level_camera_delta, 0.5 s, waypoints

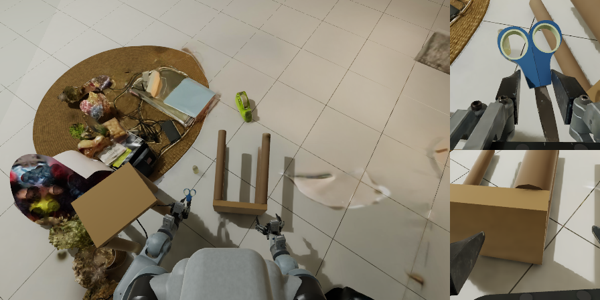R 207 1236 189, -11 59 80, 99 2 13, 101. L -203 1203 262, 26 59 76, 94 0 -33, 30. Camera 1458, -1 91 41, 100 1 0

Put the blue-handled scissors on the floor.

L506681585471477507470
